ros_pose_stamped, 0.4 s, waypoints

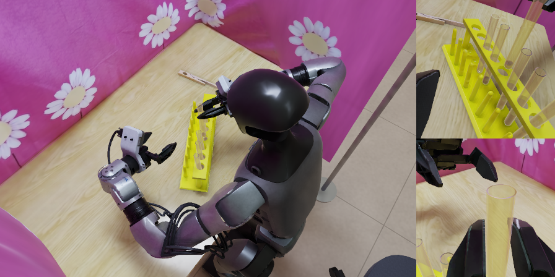R 245 -35 215, 49 85 -16, 86 -51 -4, 14. L 278 83 194, 2 -97 -26, -96 -9 28, 81. Camera -117 397 1027, 31 -41 -86, -78 -63 2
right_pose: {position: {x: 0.2452, y: -0.0354, z: 0.2148}, orientation: {x: -0.667, y: -0.368, z: -0.555, w: 0.335}}
right_gripper: {position: 0.0144}
left_pose: {position: {x: 0.2776, y: 0.0828, z: 0.1937}, orientation: {x: 0.640, y: -0.466, z: 0.370, w: 0.485}}
left_gripper: {position: 0.0808}

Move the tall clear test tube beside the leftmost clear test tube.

right_pose: {position: {x: 0.2440, y: -0.0396, z: 0.1829}, orientation: {x: -0.681, y: -0.342, z: -0.571, w: 0.305}}
right_gripper: {position: 0.0000}
left_pose: {position: {x: 0.2774, y: 0.0826, z: 0.1935}, orientation: {x: 0.640, y: -0.466, z: 0.370, w: 0.486}}
left_gripper: {position: 0.0818}
